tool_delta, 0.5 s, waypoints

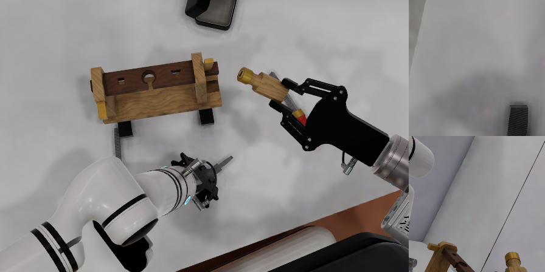R 101 684 180, -85 3 53, 46 -44 77, 25. L 1 907 103, 28 94 20, -61 1 79, 19. Camera 923, 0 98 18, 100 0 0

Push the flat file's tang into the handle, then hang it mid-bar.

R500500500500500500475 L498499493500500500481
